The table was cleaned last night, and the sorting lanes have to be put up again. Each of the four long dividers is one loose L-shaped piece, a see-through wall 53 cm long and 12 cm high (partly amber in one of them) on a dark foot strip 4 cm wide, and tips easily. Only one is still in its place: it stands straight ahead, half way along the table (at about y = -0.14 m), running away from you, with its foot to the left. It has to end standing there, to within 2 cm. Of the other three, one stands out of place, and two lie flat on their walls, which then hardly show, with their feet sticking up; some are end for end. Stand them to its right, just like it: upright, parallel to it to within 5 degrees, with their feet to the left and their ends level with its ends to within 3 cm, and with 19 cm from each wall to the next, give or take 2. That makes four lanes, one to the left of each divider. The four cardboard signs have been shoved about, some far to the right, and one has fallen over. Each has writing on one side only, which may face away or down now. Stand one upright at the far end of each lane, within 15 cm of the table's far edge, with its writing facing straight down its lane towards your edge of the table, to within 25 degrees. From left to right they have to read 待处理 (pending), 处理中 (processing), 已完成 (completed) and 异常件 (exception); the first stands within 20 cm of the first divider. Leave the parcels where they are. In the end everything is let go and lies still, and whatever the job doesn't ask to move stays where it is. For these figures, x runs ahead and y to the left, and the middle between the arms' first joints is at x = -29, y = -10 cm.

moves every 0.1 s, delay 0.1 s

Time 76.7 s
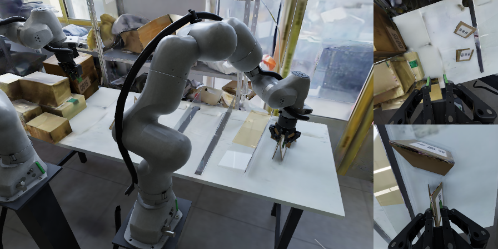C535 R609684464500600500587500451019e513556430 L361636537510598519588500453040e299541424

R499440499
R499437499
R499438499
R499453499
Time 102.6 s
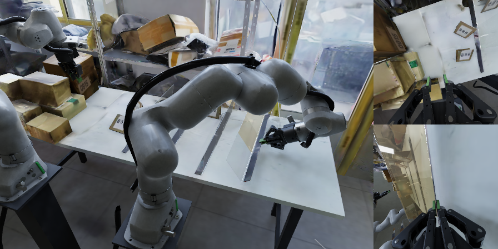C535 R589691476425557534552582477006e546588417 L361636537510598519588500453040e299541424

R499506502500500501495
R500507500
R500507499
R500504500
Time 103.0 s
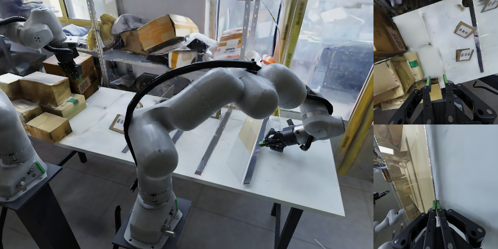C535 R589694477425556533551583477006e547591417 L361636537510598519588500453040e299541424

R500503500
R500503500
R500503500
R500503500
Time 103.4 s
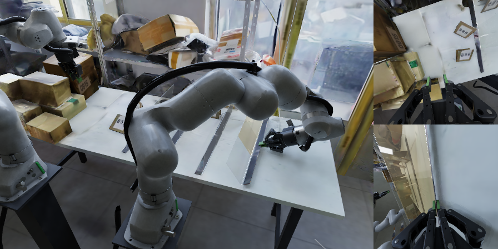C535 R589695477424556533551583477006e547592417 L361636537510598519588500453040e299541424

R500503500
R500503500
R500503500
R500503500
R500503500
R500503500
R500503500
R500503500
R500503500
R500503500
R503503499499500498514
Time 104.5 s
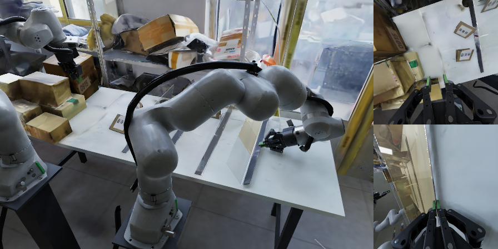C535 R589695477424556534551583477006e547592417 L361636537510598519588500453040e299541424

R505504498498500496508
R506505497495500490508
R503501497494500487500
R502500497492500483505
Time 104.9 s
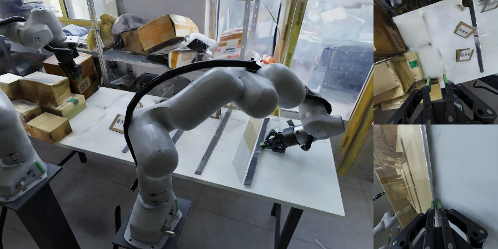C535 R592696476429563532558577474013e545589418 L361636537510598519588500453040e299541424

R500500496492500483505
R500501496492500482500
R501503495492500482500
R501503496493500485500
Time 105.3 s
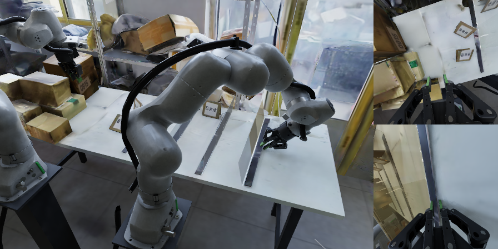C535 R593697476448582523575557467018e536574422 L361636537510598519588500453040e299541424

R502503495494500488500
R501502495497501494500
R501501495
R500501496
